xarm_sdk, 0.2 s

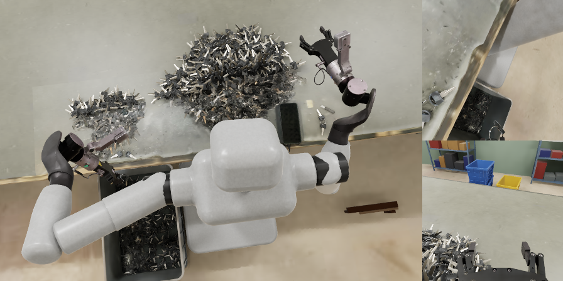R 466 -321 248, 93 28 -24, 29 -96 2, 71. L 84 418 77, -33 -36 -87, -77 -43 47, 22. Camera -52 95 1350, 18 -3 -98, -12 -99 0
right.set_servo_cartesian([466.4, -321.5, 248.5, 174.8, -76.0, 22.0])
right.set_gripper_position(850)
left.set_servo_cartesian([83.8, 418.1, 76.8, 151.7, -7.9, -56.4])
left.set_gripper_position(266)

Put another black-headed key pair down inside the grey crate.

left.set_servo_cartesian([69.4, 426.3, 72.9, 151.8, -7.3, -58.3])
left.set_gripper_position(135)
